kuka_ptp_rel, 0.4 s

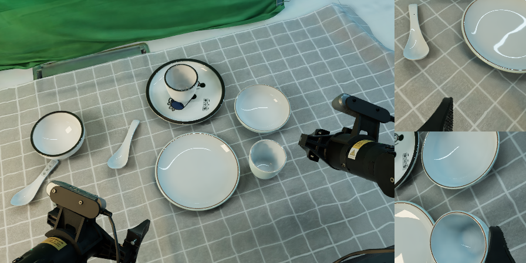R joints 1 60 -30 5 22 24, 262 -272 135, 61 9 -79, -36 -86 -38, 37. L joints -31 61 -28 -38 18 39, 225 107 144, 50 -55 -67, -66 -74 11, 99. Camera 11 26 766, 47 -13 -88, -26 -97 0

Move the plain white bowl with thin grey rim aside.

R: PTP_REL {A1 -2.86, A2 22.50, A3 -20.38, A4 2.84, A5 12.77, A6 20.11}
R: GRIP(36.4)
L: PTP_REL {A1 -9.63, A2 23.71, A3 -22.62, A4 -5.05, A5 3.06, A6 11.98}
